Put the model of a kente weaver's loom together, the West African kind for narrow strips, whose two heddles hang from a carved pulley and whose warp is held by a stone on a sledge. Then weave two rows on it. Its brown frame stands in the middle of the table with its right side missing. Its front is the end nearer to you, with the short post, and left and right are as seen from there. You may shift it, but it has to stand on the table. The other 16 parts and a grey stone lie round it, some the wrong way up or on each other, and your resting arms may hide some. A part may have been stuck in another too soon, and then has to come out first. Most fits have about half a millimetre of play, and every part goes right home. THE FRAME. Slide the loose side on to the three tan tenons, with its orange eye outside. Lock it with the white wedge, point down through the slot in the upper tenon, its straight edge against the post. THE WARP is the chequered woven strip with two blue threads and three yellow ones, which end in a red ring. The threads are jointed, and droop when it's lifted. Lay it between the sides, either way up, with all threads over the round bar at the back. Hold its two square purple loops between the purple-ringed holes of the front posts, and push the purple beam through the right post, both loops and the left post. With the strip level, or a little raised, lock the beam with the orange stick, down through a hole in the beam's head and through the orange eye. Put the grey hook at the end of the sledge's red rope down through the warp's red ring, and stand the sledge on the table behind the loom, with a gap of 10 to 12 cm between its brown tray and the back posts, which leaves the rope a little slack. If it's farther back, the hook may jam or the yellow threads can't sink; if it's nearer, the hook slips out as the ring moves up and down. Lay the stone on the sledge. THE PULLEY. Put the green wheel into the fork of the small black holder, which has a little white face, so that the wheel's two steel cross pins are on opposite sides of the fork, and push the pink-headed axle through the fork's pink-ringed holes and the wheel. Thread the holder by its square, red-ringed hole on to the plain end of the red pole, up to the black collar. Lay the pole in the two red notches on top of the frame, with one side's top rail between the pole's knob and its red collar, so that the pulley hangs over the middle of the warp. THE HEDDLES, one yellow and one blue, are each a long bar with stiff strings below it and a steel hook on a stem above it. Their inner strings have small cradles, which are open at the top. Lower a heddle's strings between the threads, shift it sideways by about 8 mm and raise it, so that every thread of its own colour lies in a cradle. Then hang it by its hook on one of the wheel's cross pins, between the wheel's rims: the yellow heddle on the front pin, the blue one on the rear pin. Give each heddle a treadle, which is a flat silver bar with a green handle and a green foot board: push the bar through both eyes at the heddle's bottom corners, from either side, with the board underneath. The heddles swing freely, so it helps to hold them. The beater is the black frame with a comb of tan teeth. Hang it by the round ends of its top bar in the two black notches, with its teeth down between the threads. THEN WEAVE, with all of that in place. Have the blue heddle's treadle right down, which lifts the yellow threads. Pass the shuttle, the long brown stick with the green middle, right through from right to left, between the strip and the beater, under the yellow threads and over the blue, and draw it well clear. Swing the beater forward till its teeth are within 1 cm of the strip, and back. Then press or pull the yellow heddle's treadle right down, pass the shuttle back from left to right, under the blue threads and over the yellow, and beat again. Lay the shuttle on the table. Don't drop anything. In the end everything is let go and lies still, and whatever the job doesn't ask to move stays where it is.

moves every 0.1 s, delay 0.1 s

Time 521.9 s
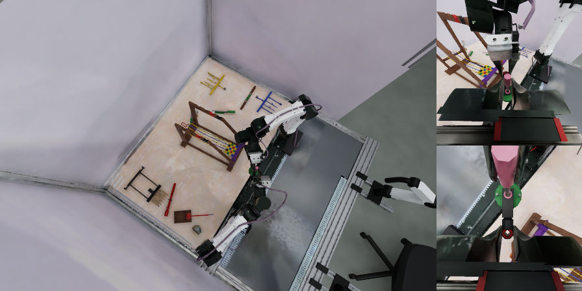C574 R548787311508571430401501489025 L549764297500500600600498500015

L499503500
hold
hold
hold
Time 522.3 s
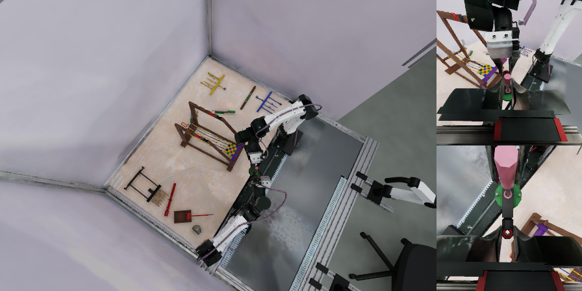C574 R548787311508571430401501489025 L549765297500501600600498500015

L500501500
L500502501
L500503501
hold
hold
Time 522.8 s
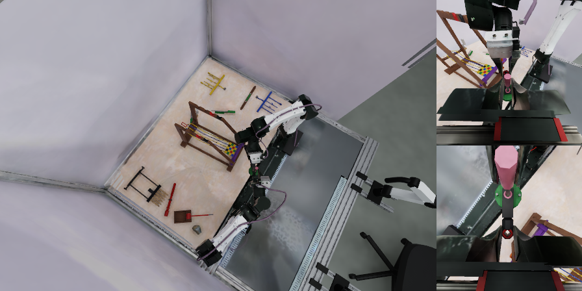C574 R548787311508571430401501489025 L549765297500500600600498500015

hold
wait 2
L501503500
L501504500
L500504500
